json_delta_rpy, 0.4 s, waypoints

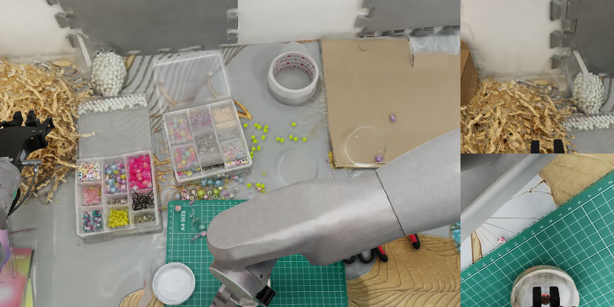R 240 36 32, 0 0 -100, 64 77 -1, 8. L 506 353 162, 87 -1 -50, -1 -100 -1, 13. Camera 114 73 859, 40 -4 -92, -10 -100 0

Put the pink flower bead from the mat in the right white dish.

{"right": {"position": {"x": -1.3, "y": 0.8, "z": -8.2}, "rotation": {"roll": -0.1, "pitch": 0.1, "yaw": 0.1}, "grip": 0.03}, "left": {"position": {"x": -0.2, "y": 0.6, "z": -0.9}, "rotation": {"roll": -0.2, "pitch": -0.2, "yaw": 0.0}, "grip": 0.20}}
